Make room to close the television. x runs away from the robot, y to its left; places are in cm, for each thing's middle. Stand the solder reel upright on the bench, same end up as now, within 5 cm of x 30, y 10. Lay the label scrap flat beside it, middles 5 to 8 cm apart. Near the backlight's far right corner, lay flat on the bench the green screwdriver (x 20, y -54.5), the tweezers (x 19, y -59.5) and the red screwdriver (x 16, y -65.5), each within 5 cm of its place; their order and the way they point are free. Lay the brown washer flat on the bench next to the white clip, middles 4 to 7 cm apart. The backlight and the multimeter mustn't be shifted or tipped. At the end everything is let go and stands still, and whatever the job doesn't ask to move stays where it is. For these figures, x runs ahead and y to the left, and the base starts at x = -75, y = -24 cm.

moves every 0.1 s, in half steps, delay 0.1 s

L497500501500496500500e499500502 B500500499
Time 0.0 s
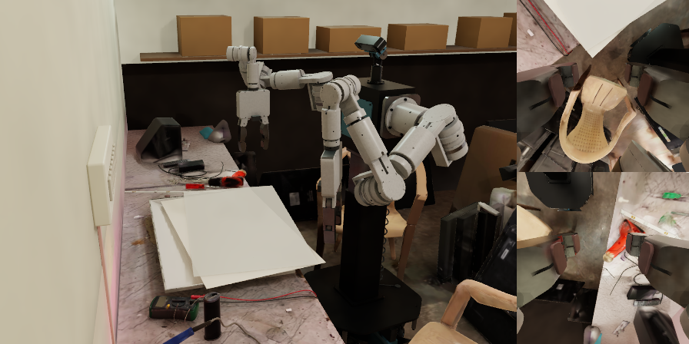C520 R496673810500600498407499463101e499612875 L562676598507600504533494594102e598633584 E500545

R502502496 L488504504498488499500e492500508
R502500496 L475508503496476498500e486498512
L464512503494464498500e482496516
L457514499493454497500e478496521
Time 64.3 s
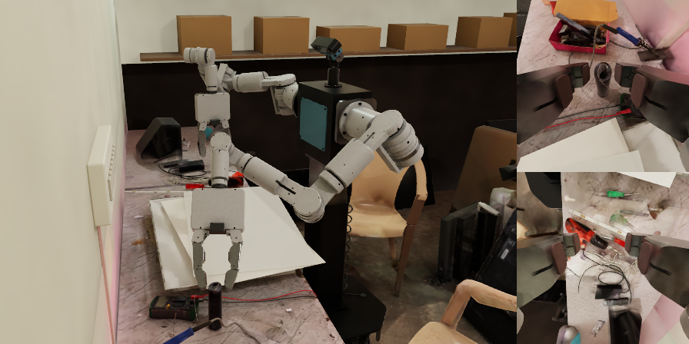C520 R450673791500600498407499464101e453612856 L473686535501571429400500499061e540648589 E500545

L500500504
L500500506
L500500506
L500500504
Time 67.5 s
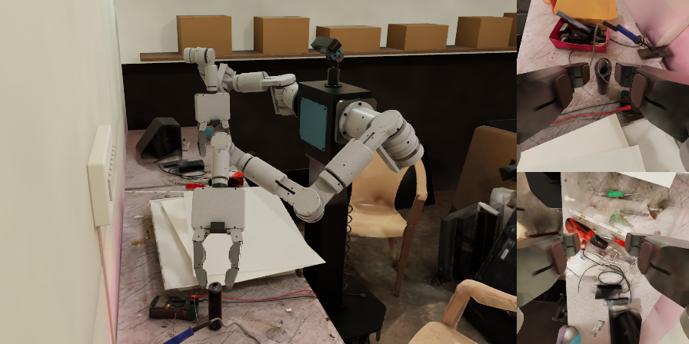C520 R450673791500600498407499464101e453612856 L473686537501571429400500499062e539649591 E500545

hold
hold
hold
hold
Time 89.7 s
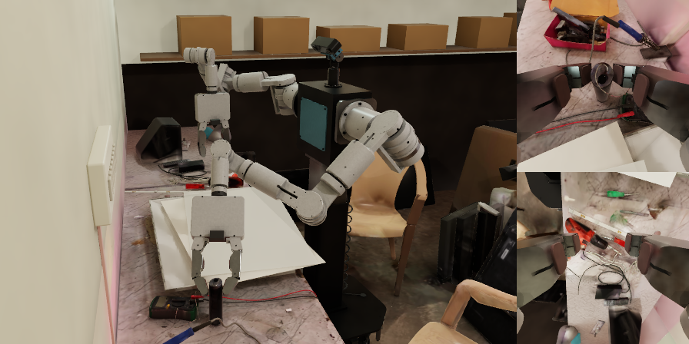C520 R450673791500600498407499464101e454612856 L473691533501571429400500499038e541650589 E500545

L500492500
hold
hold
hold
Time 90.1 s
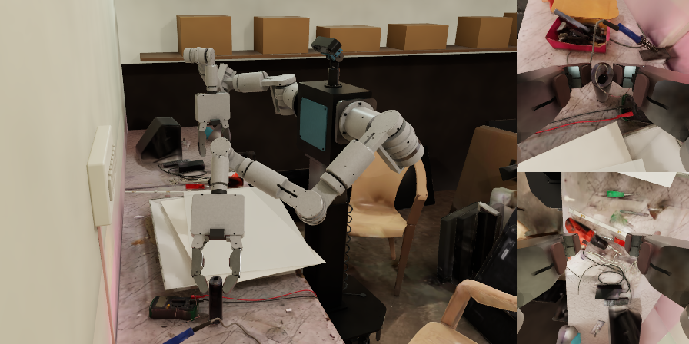C520 R450673791500600498407499464101e454612856 L473690533501570429400500499038e541650589 E500545

L500488500
L499476502
L498470499
L498470499
L500472500
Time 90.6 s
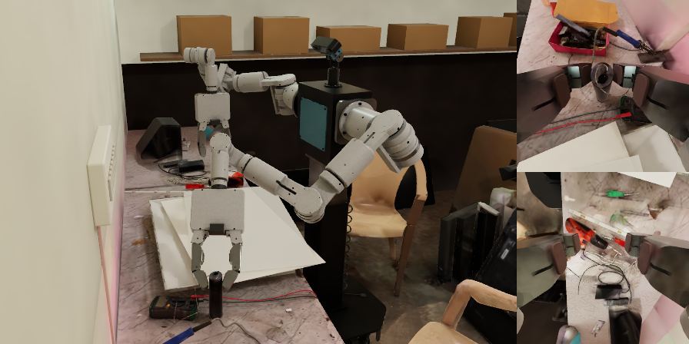C520 R450673791500600498407499464101e454612856 L473685533501570429400500499038e540647588 E500545

L500472500
L498482499
L498482499
L500476500
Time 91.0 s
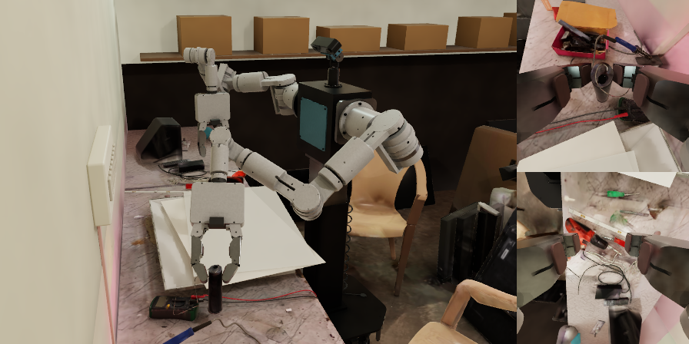C520 R450673791500600498407499464101e454612856 L473680533501570429400500499038e538645588 E500545

L499472502
L500470500
L498472499
L498472499
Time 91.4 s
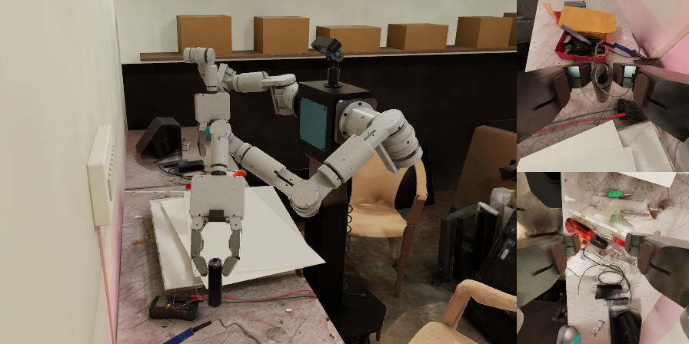C520 R450673791500600498407499464101e454612856 L473675533501570429400500499038e537641588 E500545

L500484500
L500494500
hold
hold
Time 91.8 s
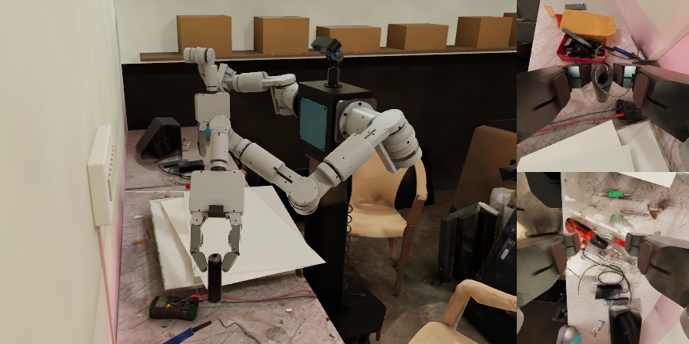C520 R450673791500600498407499464101e454612856 L473671533501570429400500499038e536639587 E500545

hold
L487494495500506500500e505496489
L448480485498524504500e513484462
L407460479499542508500e528470432
L388446489496558509500e544456408
L388442510495568507500e558444396
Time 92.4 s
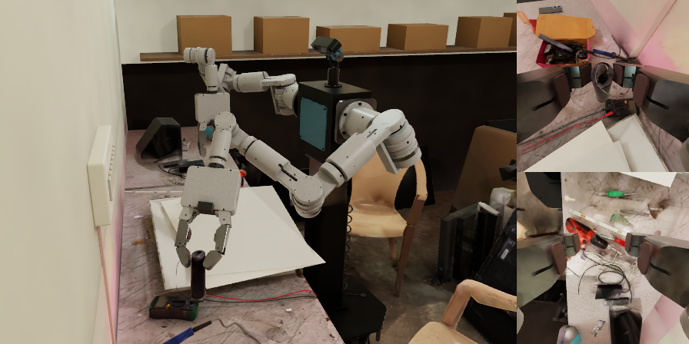C520 R450673791500600498407499464101e454612856 L457667532481570431403497523038e540634578 E500545

L409454538494570500500e568436396
L442472563495566496500e572434408
L475492572499558493500e573442422
L499502566499544493500e560452442
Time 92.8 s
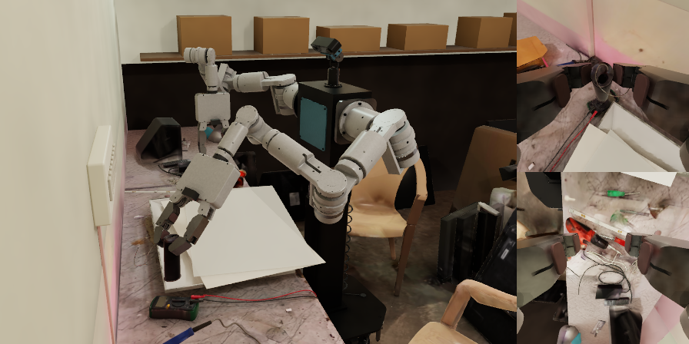C520 R450673791500600498407499464101e454612857 L439660543450570449427498568038e553623559 E500545

L508508538500524496500e540472466
L505502513499510497500e517488485
hold
hold
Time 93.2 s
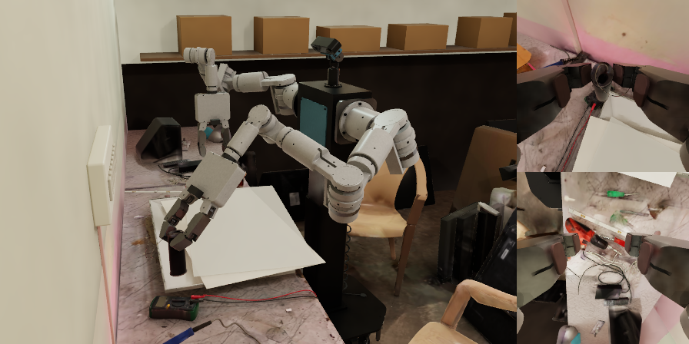C520 R450673791500600498407499464101e453612856 L441661550445571457439500579038e561617552 E500545

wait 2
L497502501e500502500
L495506502499504497500e500500500
L492512503500510494500e503500499
L488520504500516489500e500500500
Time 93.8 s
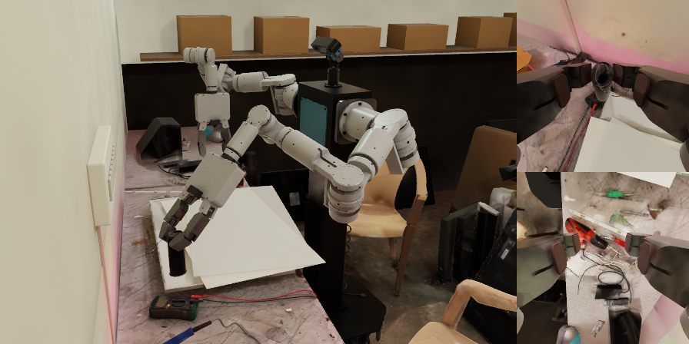C520 R450673791500600498407499464101e453612856 L440662551445572458441502581038e561617552 E500545

L482524506501518487500e499500502
L479526509501522487500e497500501
L477528514503526488500e499500502
L474528515505528487500e499498502
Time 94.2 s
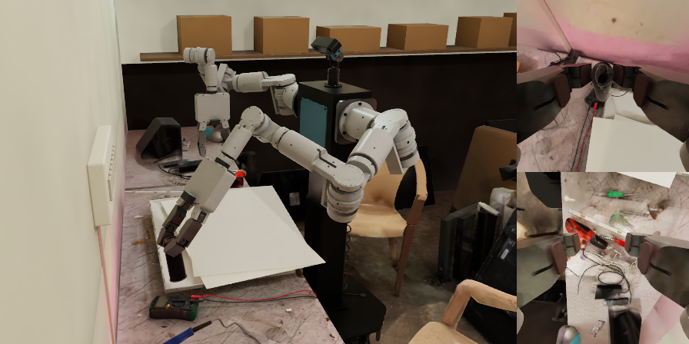C520 R450673791500600498407499464101e453612856 L436668552446577467456507589038e561617552 E500545

L471524518505532489500e497498503
L464518520505532493500e497500501
L463514522506532496500e497500503
L462506523506534500500e499500502
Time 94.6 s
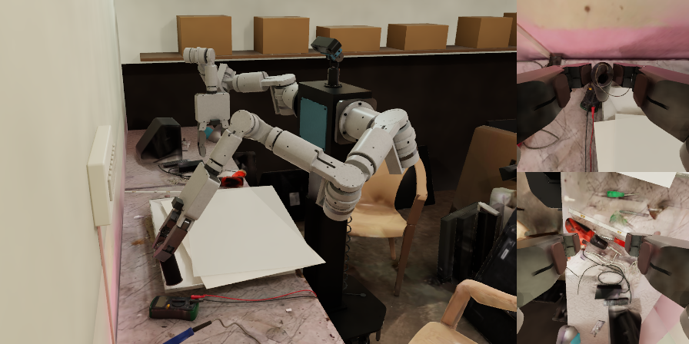C520 R450673791500600498407499464101e453612856 L430673557446582484480506598038e561617552 E500545

L460502523507532503500e499500502
L459496522507530505500e497500503
L458488517505528509500e497500501
L459482516505526513500e500502500
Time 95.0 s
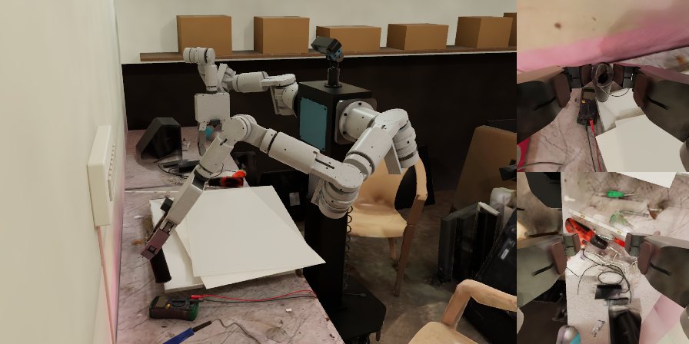C520 R450673791500600498407499464101e453612856 L421673562441581502505502600038e560617553 E500545

L463480511505522513500e500502500
L466478508504518512500e499500502
L468478504504514512500e499500502
L473480502502512512500e499500502
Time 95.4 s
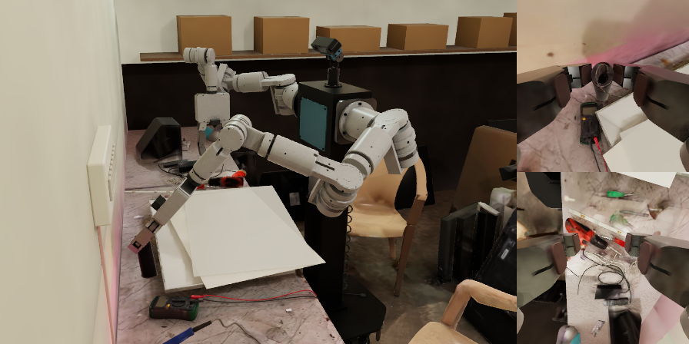C520 R450673791500600498407499464101e453612856 L413670564436576513520500598038e560617553 E500545

L483486499501508507500e500500500
L491492501500504504500e499500502
L496494500e500502500
hold
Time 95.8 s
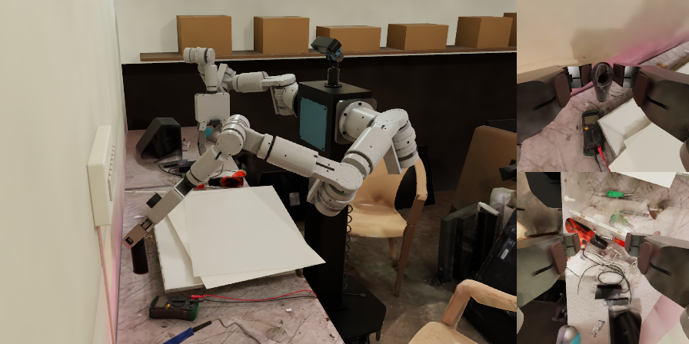C520 R450673791500600498407499464101e453612856 L409666565432571518526500596038e559617553 E500545

hold
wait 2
L496510498500498500500
L491522496500494500500
L491528496501494498500
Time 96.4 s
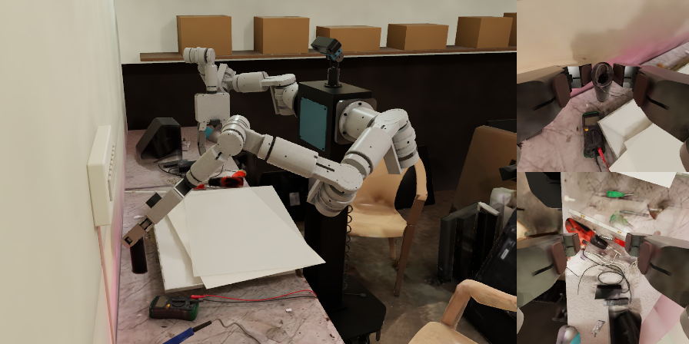C520 R450673791500600498407499464101e453612856 L408667565432571518525501597038e559618554 E500545

L493524497500496500500e491528511
L493522497502494501500e493536512
L493528501
L494528500500496500500
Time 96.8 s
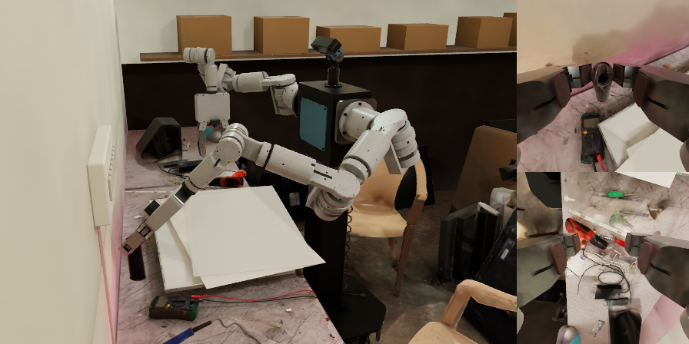C520 R450673791500600498407499464101e453612856 L407672564431571515522500598038e558623555 E500545

L493528497500494500500
L494528498
L494528498500496500500
L494524498500494500500e495526513
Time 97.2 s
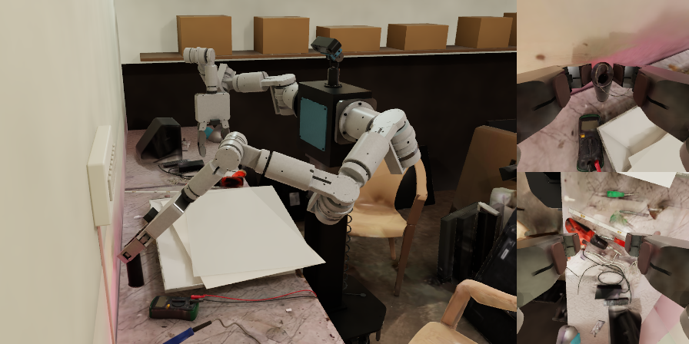C520 R450673791500600498407499464101e453612856 L405678563430571513518500598038e559627556 E500545

L496526500e494526515
L497528503
L497522501
L498520499
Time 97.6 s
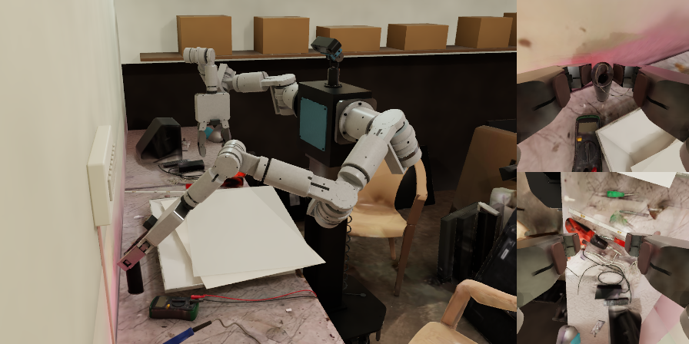C520 R450673791500600498407499464101e453612856 L404684563430571512516500599038e558631558 E500545

L497518501
L499516502
L500516500
L498514499
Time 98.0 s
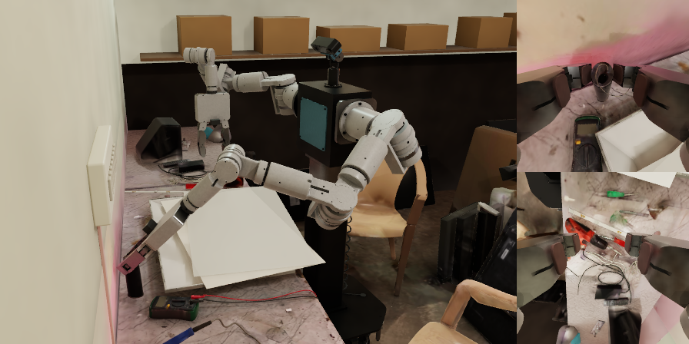C520 R450673791500600498407499464101e453612856 L404687563430571512516500599038e558633558 E500545

L498512499
L500510500
L500510500
L500506500e494510508
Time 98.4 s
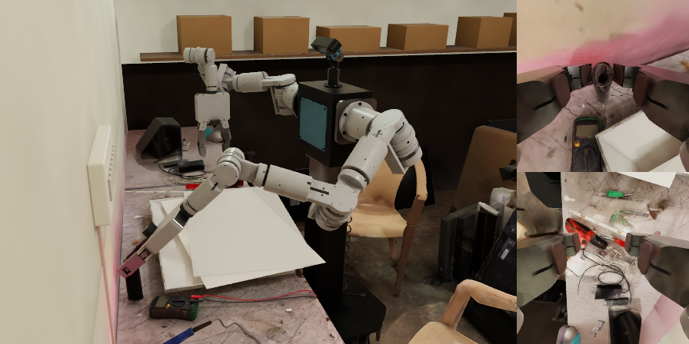C520 R450673791500600498407499464101e453612856 L403689563430571512516500599038e558634559 E500545

L500506500e494510508
L497506501
L499508502
L499506502
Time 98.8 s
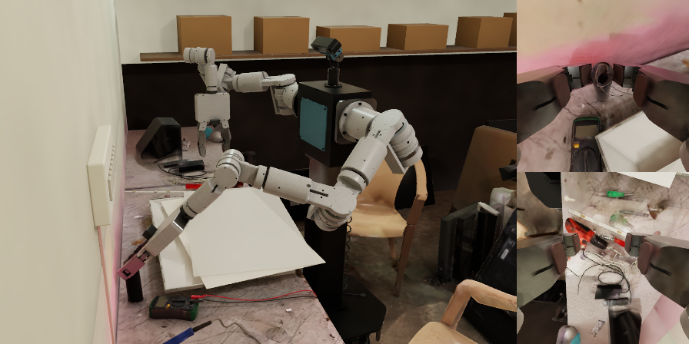C520 R450673791500600498407499464101e453612856 L403691563430571512516500599038e558636560 E500545

L500506500
L500504500
L500504500
L500504500
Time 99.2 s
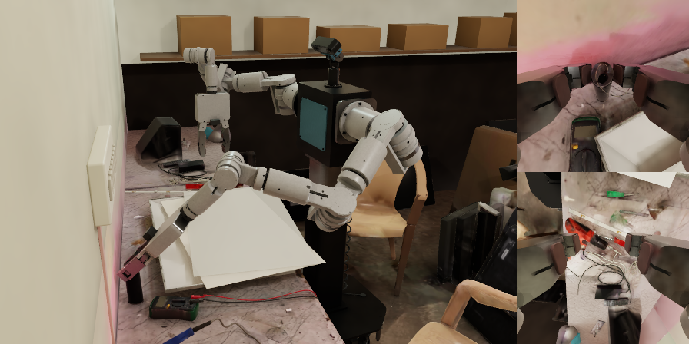C520 R450673791500600498407499464101e453612856 L403692563430571512516500599038e558637560 E500545

L500504500
L500504500
L500506500
L499506502
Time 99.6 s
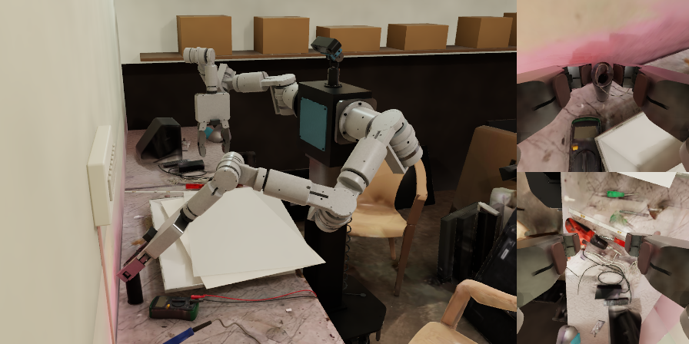C520 R450673791500600498407499464101e453612856 L403692563430571512516500599038e558637560 E500545

L500506500
L500504500
L500504500
L500504500
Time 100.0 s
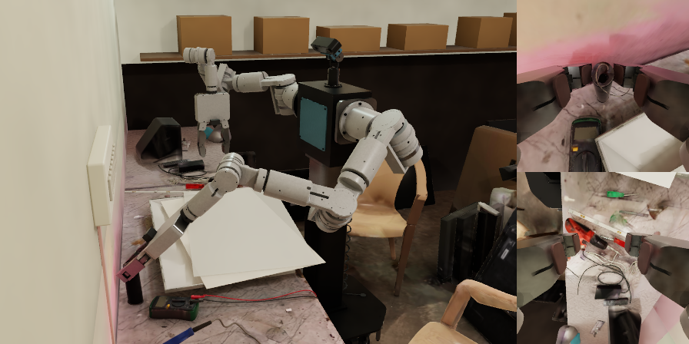C520 R449673790500600498407499463101e453612856 L403692563430570512516500599038e559637560 E500545

hold
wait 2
L500502500500500500528
L501500498500500500528
L501500498500500500511
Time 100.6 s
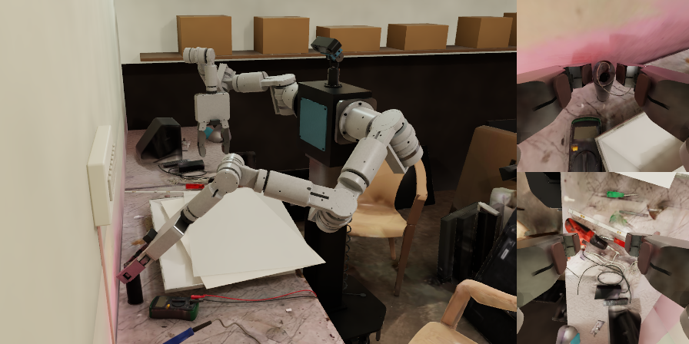C520 R449673790500600498407499463101e453612856 L403693562430570512516500599053e559638560 E500545

hold
hold
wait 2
L502500501
L504500500
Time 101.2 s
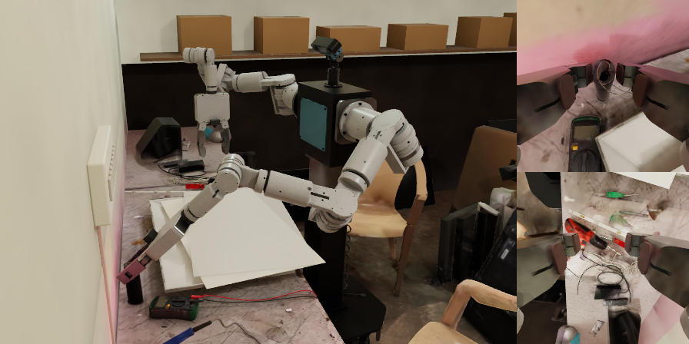C520 R449673790500600498407499463101e453612856 L404693562430570512516499599059e559638560 E500545

L505500498
L506500500
L506496500
L505492498
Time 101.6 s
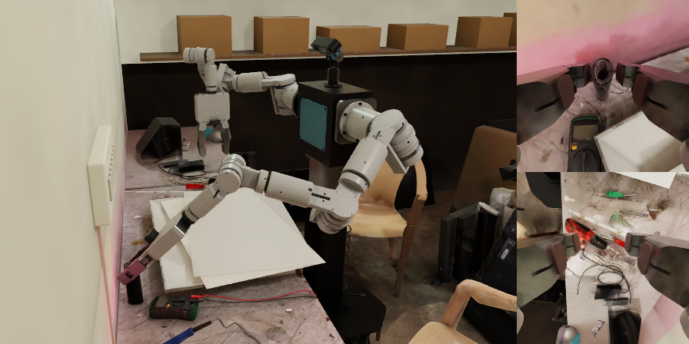C520 R449673790500600498407499463101e453612856 L404693563430570512517500599064e560638559 E500545

L505484498
L507476499
L507472499
L505478498
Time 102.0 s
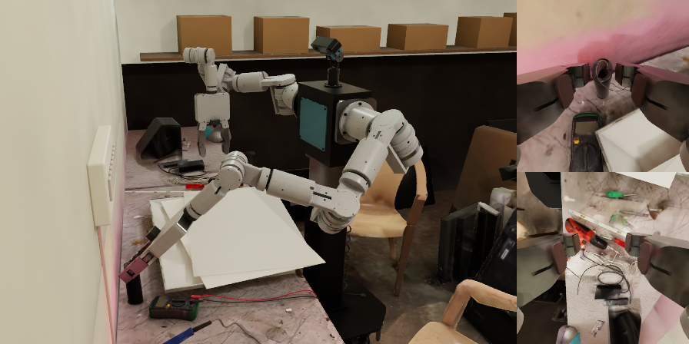C520 R449673790500600498407499463101e453612856 L406691563430571512517500599063e560637559 E500545

L508476497
L510474498
L510472498500500500505
L510472498
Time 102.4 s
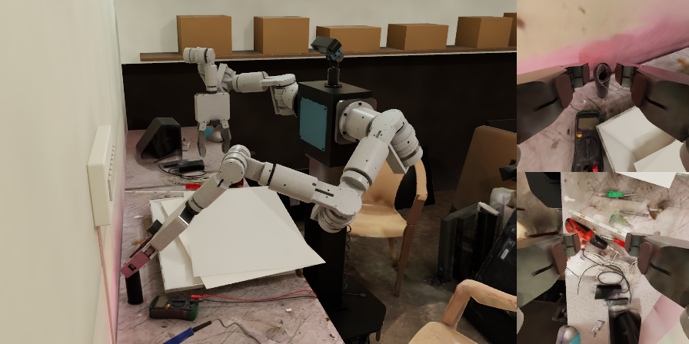C520 R450673790500600498407499463101e453612856 L408686562430571512517500599064e561635557 E500545

L510474498
L510476498
L510476498
L509474499
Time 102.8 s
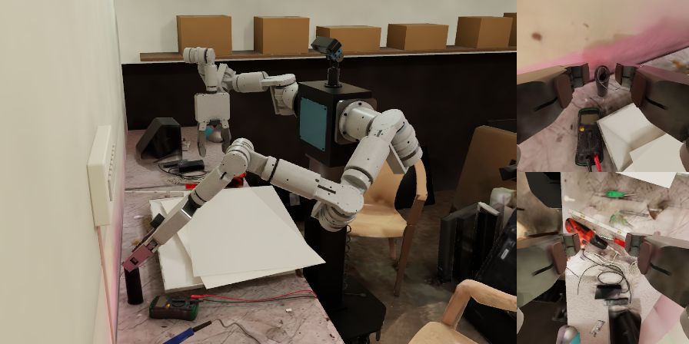C520 R450673790500600498407499463101e453612856 L410681562430571512517500599064e562633556 E500545

L510472498
L512472498
L512472498500500500505
L510474498
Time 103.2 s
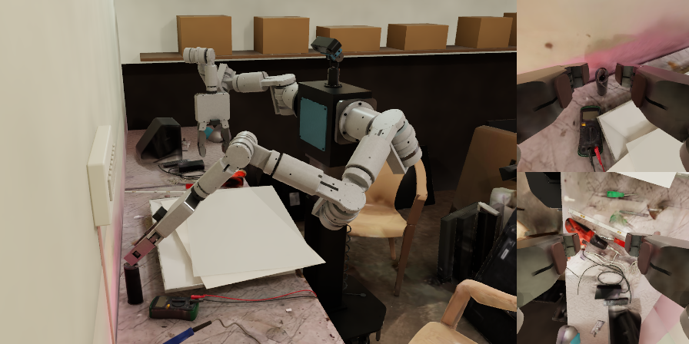C520 R450673791500600498407499464101e453612856 L412675562431571512517500599064e563631554 E500545

L505486498e497500503
L501496498e495506507
hold
hold
